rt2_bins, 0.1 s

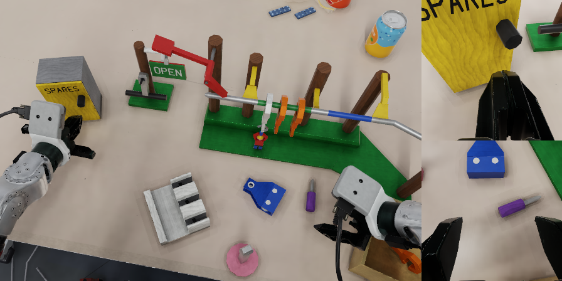R 294 -210 66, 23 61 -76, 94 -34 1, 66. L 365 264 65, 91 2 -41, 2 -100 -2, 0. Camera 75 -59 662, 45 10 -89, 22 -97 0

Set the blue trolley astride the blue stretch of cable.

0 128 131 127 128 128 129 49 127 128 128 128 128 128 255
